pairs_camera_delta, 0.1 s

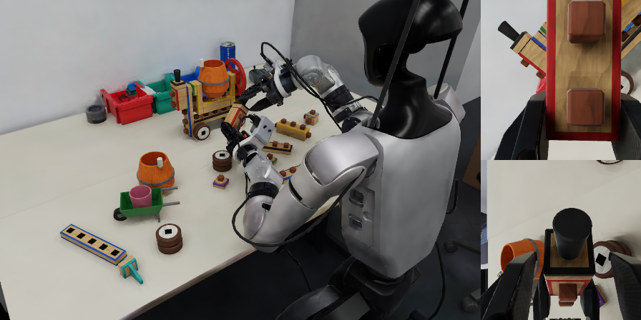R 19 -143 1009, -81 35 47, 58 43 69, 44. L -30 -80 1007, -40 -59 71, 57 45 69, 31. Camera 625, 0 -82 -57

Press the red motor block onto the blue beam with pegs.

R: position x=+48 y=-21 z=+13 rotation rx=-1.4 ry=+8.1 rz=+5.9 grip=+1 | L: grip=-31
